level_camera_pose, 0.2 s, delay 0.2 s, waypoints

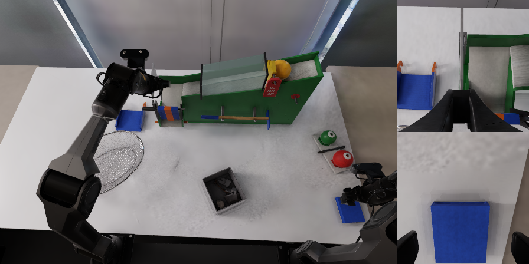R 510 809 158, 1 100 0, 100 -1 4, 90. L -177 602 481, 2 82 57, 100 0 -3, 14. Camera 875, -2 89 46, 100 2 0
R628702290501600500600499504090 L456650370502582557600500497014

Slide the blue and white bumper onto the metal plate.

R627711290500600500600500504090 L456650370502582557600500497000
